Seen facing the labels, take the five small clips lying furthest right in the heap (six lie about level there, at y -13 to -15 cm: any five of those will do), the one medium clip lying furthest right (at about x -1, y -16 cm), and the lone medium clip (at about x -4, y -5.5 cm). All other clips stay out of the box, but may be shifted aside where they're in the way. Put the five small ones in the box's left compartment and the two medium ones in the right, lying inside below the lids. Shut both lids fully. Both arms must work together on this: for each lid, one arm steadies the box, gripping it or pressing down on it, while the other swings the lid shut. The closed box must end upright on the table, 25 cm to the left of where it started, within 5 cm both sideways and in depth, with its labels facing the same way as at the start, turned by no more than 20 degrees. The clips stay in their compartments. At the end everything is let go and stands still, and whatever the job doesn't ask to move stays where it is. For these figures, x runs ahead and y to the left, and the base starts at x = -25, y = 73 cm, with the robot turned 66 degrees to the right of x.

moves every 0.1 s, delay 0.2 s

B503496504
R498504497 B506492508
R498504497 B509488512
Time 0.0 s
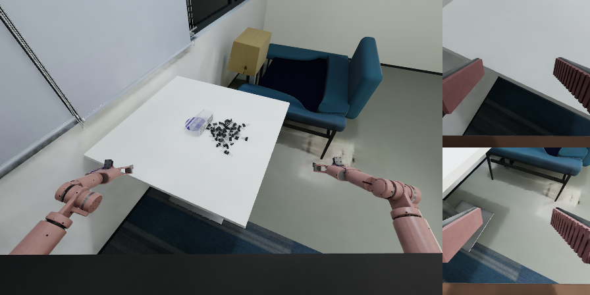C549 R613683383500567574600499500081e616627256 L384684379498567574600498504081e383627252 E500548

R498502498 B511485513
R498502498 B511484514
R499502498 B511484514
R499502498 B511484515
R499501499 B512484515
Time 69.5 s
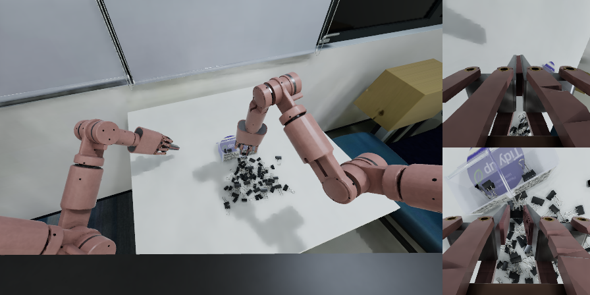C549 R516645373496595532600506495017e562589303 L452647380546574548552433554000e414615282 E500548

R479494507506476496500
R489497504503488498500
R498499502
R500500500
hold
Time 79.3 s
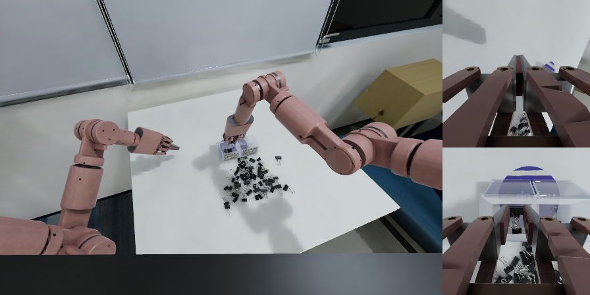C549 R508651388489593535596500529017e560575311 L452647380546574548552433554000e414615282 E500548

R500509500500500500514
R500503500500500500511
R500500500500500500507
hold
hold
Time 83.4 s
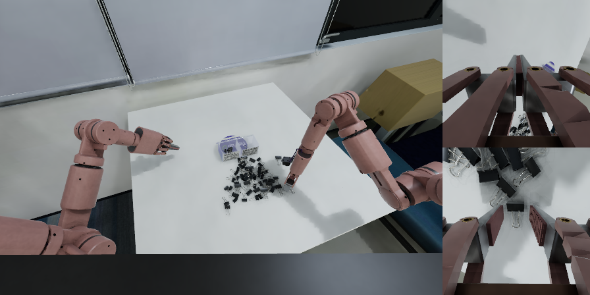C549 R560661342496600494554508584034e604604305 L452647380546574548552433554000e414615282 E500548

R500506500
R500503499499500500483
R500501499499500500483
R500501500500500500489
R500501500500500500495
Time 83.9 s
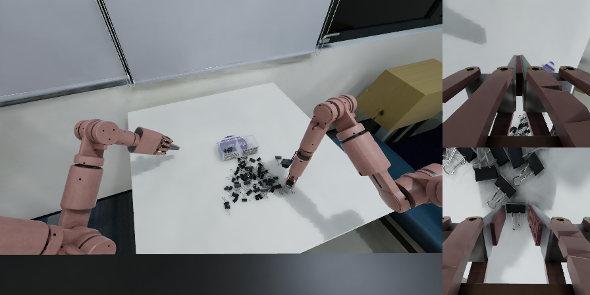C549 R560663342496600493555508583024e603604305 L452647380546574548552433554000e414615282 E500548

R500500500500500500495
R500500500500500500495
R500501500500500500505
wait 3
R499490501
R499481501
R493476509502504501500
R487475516504508501500
R477480527506513502500
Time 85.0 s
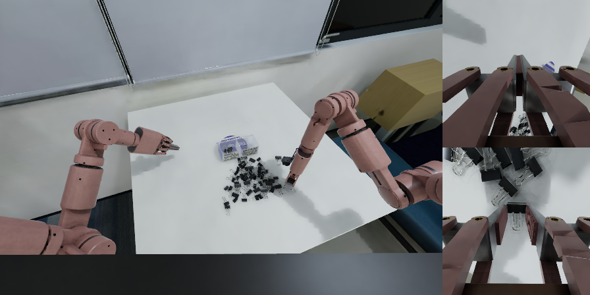C549 R559657343495600494556508582024e601602307 L452647380546574548552433554000e414615282 E500548

R469486536508518503500
R466488538508519504500
R466488538508519504500
R466488538508519503500
R466488538508518503500
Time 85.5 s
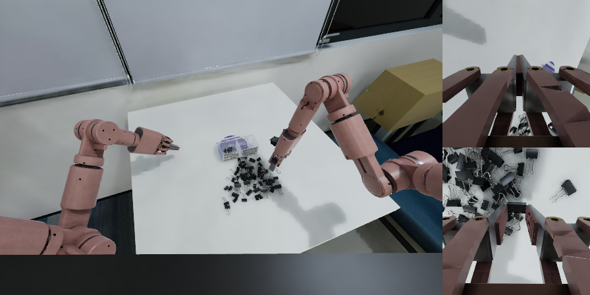C549 R544648361491599510579501561024e589596311 L452647380546574548552433554000e414615282 E500548

R467489536508518503500
R469489534508517503500
R476491525505512503500
R484494516503508502500
R492498507502504500500
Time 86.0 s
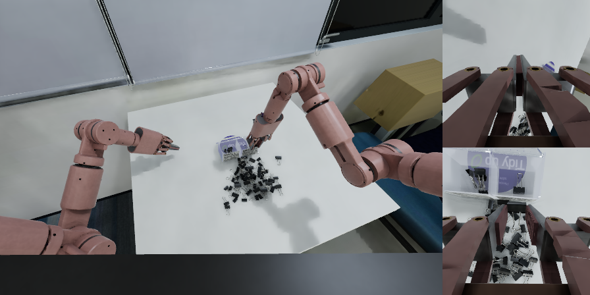C548 R528643380491596526594500533024e575588312 L452647380546574548552433554000e414615282 E500548

R497500501
hold
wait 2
R498500508
R496500516
R495505520500501501500
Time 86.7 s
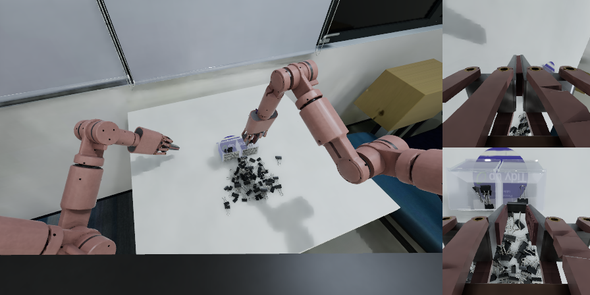C548 R526642383492596528596500529024e571584313 L452647380546574548552433554000e414615282 E500548

R494511521
R496515514
R497518507
R499521503
R500521501
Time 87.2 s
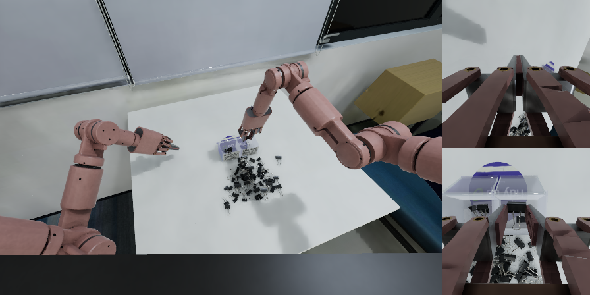C548 R524649392491595529596500528024e569576315 L452647380546574548552433554000e414615282 E500548

R500519500
R500517500
R500509500499500500514e498495501
R500503499499500500508
R499500500500500500505
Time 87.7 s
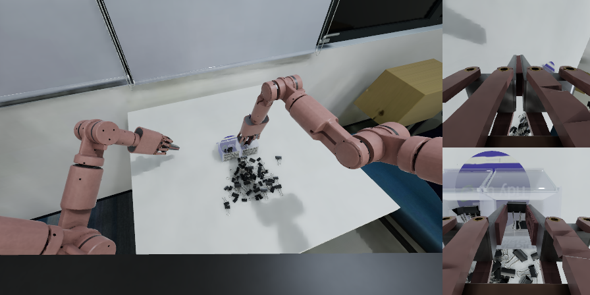C548 R524657392491596527596501528026e568576315 L452647380546574548552433554000e414615282 E500548

hold
hold
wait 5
R500489500 L510503502
R500479500499499500500 L520506505
R508474503 L535509507
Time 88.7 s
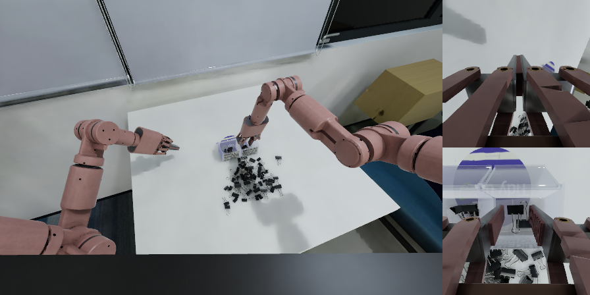C548 R523655393491596528596501528032e568575316 L453648380546574549552433554000e415615283 E500548

R516473504499500499500 L545512509500501500500e505496508
R525487506499500499492e512501506 L550513509e502495512
R530499507499500499492 L548514509500502501500
R520510504499500499495 L538513508
R508516502 L527514506
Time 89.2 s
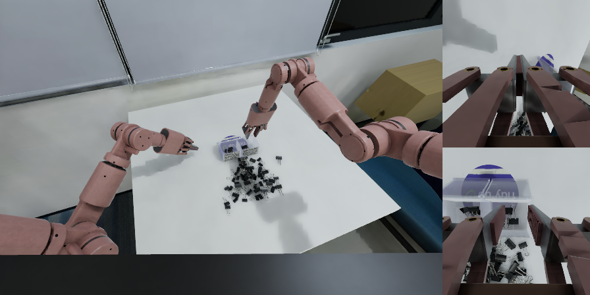C548 R532646395492596526596500529025e571574318 L476654385547574548552433553000e418613286 E500548

R502518500 L518515504e493499509
R501517499 L513515502e488500510
R501510499500500500476 L504510501
R500503499500500500476 L500503500
R500500500500500500487
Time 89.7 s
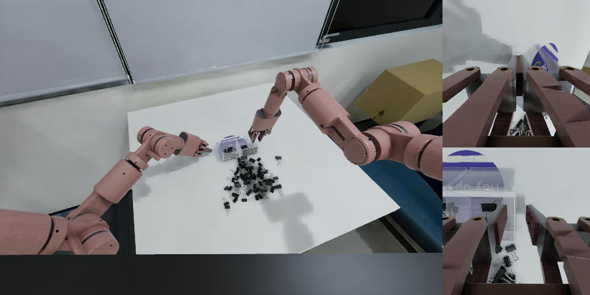C548 R535654395493597525596500529014e574577318 L485661387547575547553433553000e419611289 E500548

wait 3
R500501500
R500502500
hold
Le495500503
Le496500503
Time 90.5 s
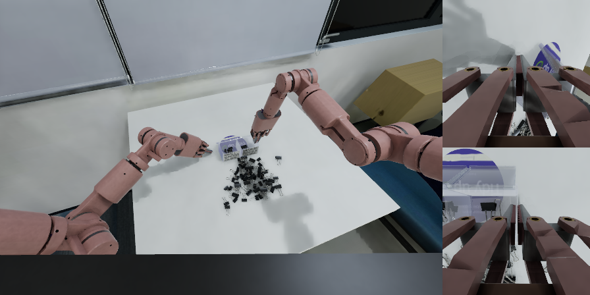C548 R535653395492596525596500529002e574577318 L485661387547575547553434553000e419611289 E500548

hold
hold
hold
hold
L500501500
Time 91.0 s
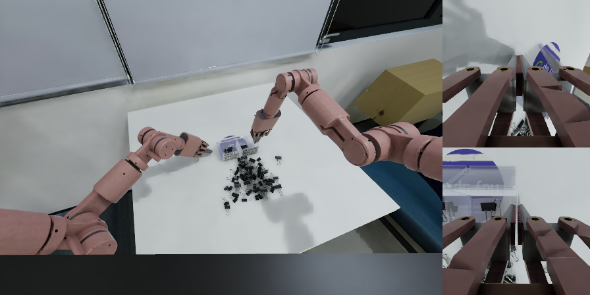C548 R535653395492596525596500529002e574577318 L485661387547574548553433553000e417611290 E500548

L500502500
L500503500
L500502500e491501505
L500502500e489501506
L499503500
L500503500
L500503500
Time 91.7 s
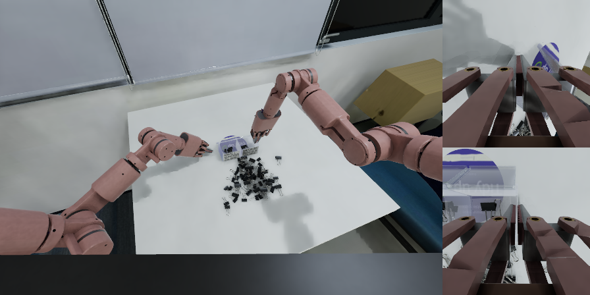C548 R535653395492596525596500529002e574577318 L485661388547574548553433552000e415611291 E500548

L500502500
L500503500
L500503500e493500504
L500502500e492500504
L499502500
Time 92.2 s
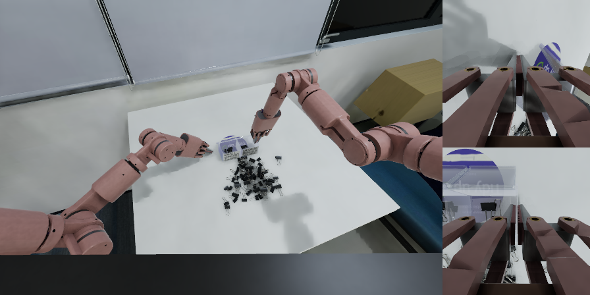C548 R535653395492596525596500529002e574577318 L486662388547574548552433553000e415611292 E500548

L500500500
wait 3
L505499505
L511497510
L512497511
L512498511
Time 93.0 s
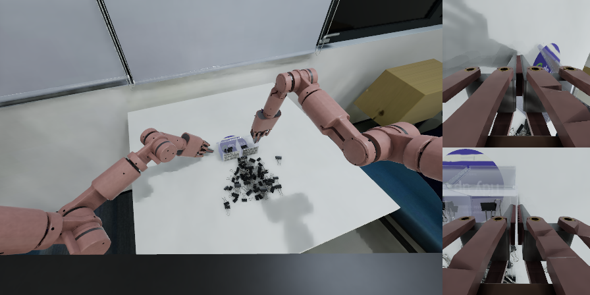C548 R535653395492596525596500529002e574577318 L487662390547574548553433552000e414609294 E500548

L511499511
L510498512
L504497513
L499495514e496489515
L497493515e495488515
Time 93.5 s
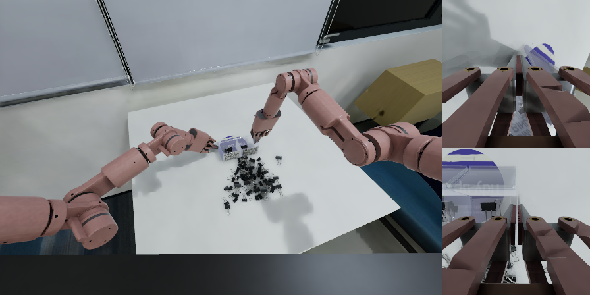C548 R535653395492596525596500529002e574577318 L493662395547574547553433553000e418603301 E500548

L497491515
L498482512
L498475510
L500472505
L501472499
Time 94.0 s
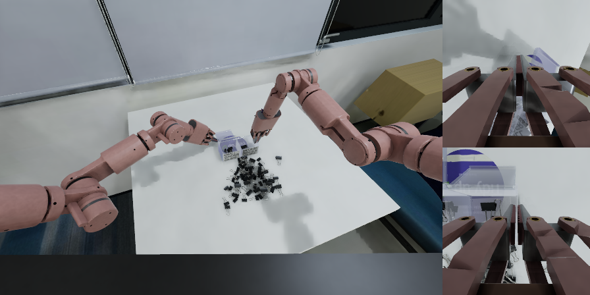C548 R535653395492596525596500529002e574577318 L491655402547575547553433553000e417598306 E500548

L503475490
L505477485
L507485479
L508490475
L508499474
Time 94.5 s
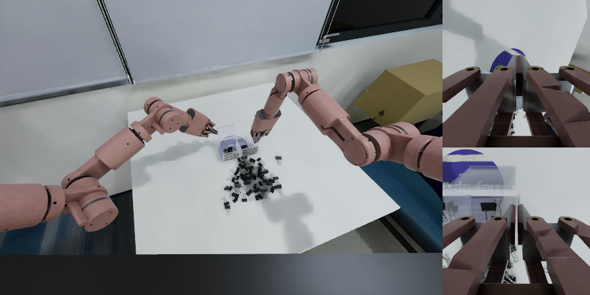C548 R535653395492596525596500529002e574577318 L493642397547574548552433552000e418599305 E500548

L509505474
L510511478
L512514483e498509492
L512513488e497505497
L511512491
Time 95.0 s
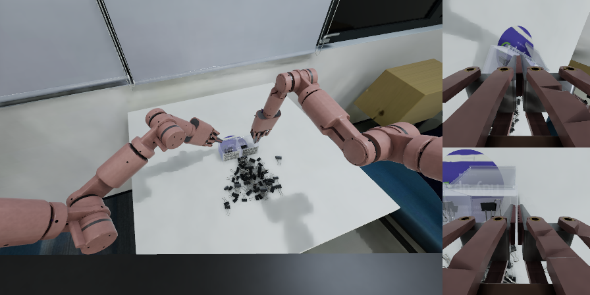C548 R535653395492596525596500529002e574577318 L498644384547574548552433553000e420605298 E500548

L506507495
L502502498
hold
hold
L500501500
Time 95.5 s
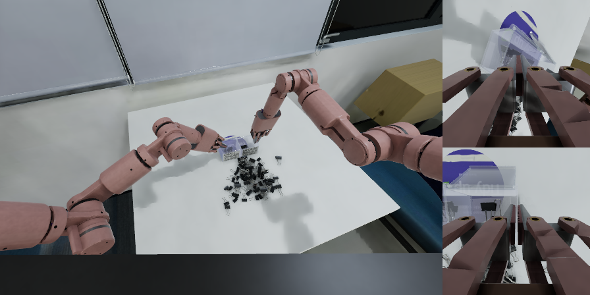C548 R535653395492596525596500529002e574577318 L501647383547574548552433553000e419606297 E500548

L500503500
L500503500
L500503500e493500505
L500502500e492500506
L500500500
L500500500
hold
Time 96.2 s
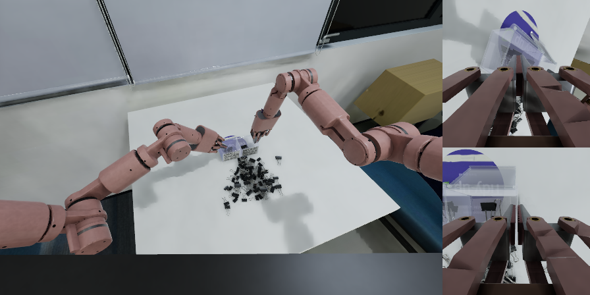C548 R535653395492596525596500529002e574577318 L501648383547574548552433552000e417606298 E500548

hold
R500500500500500500514 L496493499
R500499500500500500513 L492485499
R500493500500500500510 L493489500506510503514
R500487500 L496496500512520507509
R502483502500503503500 L496499501515524509518
R505482504499505505500 L496500501516526509511
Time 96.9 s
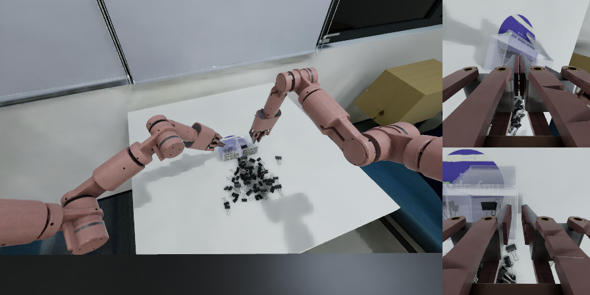C548 R535652395492597525596500529013e575578318 L499644382550573547563432538009e412605301 E500548

R512490508498511512500 L496500501516527510518
R515496510497517519500 L497500501516527510512
R519502510496520520495 L497500501516527510518
R517503510496520519495 L496501501516526510513
R512507507496519519500 L496500502516526509519
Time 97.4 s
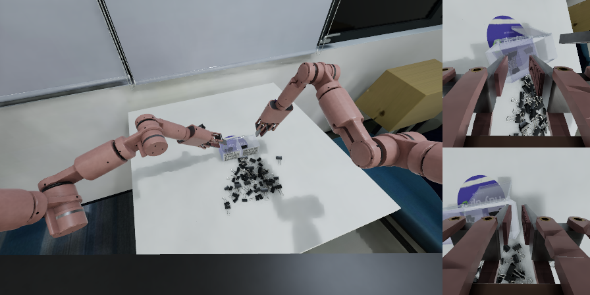C548 R539646399473593525596526507012e582584318 L498644381560569539579443479032e398600309 E500548

R508510505496519520500 L496501501516527509513
R503515502496519520500 L495500502516526510518
R499519500496519520500 L496500502516526510512
R497521498496517518493 L497500502517527509518
R496521497497516516493 L496500502516526509513e503484509
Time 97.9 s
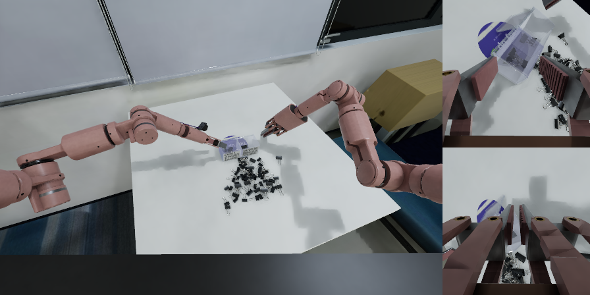C548 R543652401450581532576558471008e588596312 L497644381565570528562472427059e391589318 E500548

R497518498498509509500 L496500502515524509517e508487507
R499517498499502502500 L499499501514523508511
R500507500 L499500501507512504507
hold
hold
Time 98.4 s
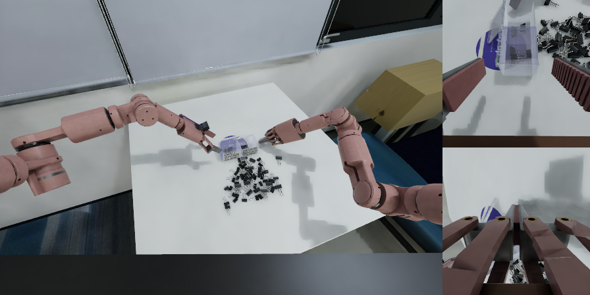C548 R542660401444574537562567460000e587604305 L495644382565574520529501404079e392582323 E500548

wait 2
L507508501500501501500
L513516502
L518521501499501501500
L519523503499501502500
L517517503
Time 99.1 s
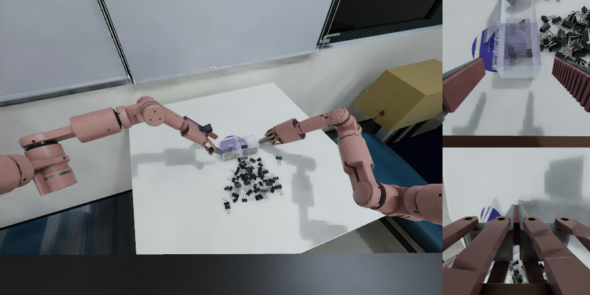C548 R542660401444574538562567460000e587604305 L499651382563575518528500404079e399581322 E500548

L513512502
L511511502
L511510502
L507505501500500499478
L502500500500500499478
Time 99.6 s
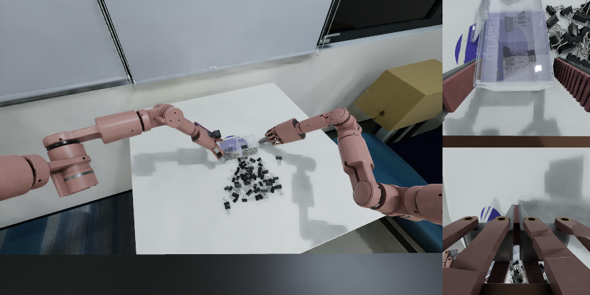C548 R542660401444574538562567460000e587604304 L506659384562576518527500404079e411580321 E500548

L500500500500500500484
L500500500500500500489
L500500500500500500489
L500500500500500500489
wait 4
R500502500
R500502500
R500503500
R500502500
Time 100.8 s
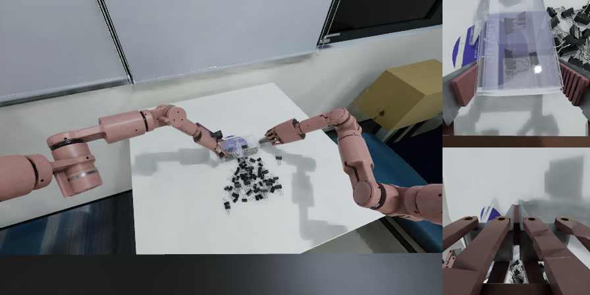C548 R542660401444574537562567460000e587604304 L506659384563576518527500404069e414579321 E500548

R500502500
R500502500
R500503500
R501502500
R500502500
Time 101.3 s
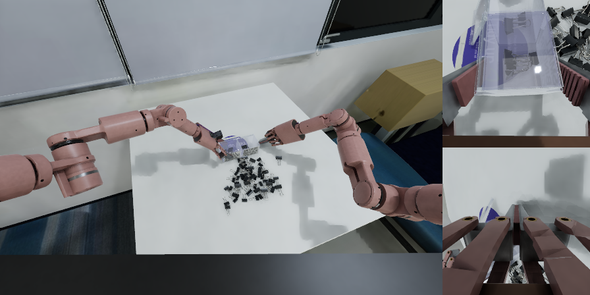C548 R542661401444574537562567460000e587604304 L506659384563576518527500404069e414579321 E500548

R500502500
R500503500
hold
R500502500
R500502500
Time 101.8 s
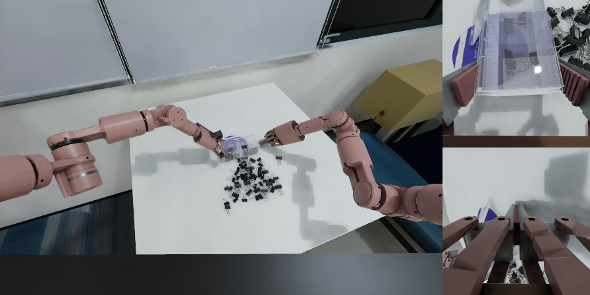C548 R542662401444574537562567460000e587604304 L506659384563576518527500404069e414579321 E500548

R500502500
R500500500
hold
hold
hold
